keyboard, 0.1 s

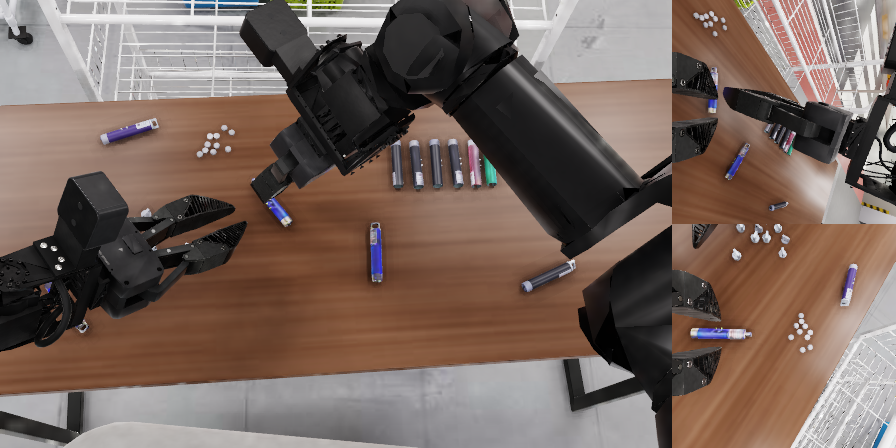R -28 802 339, -32 95 7, 75 21 63, 27. L -75 754 275, 70 50 51, 62 -6 -78, 19. Camera 901, 5 94 34, 100 -5 0

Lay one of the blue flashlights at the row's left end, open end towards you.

R> a3 f6 L> d1
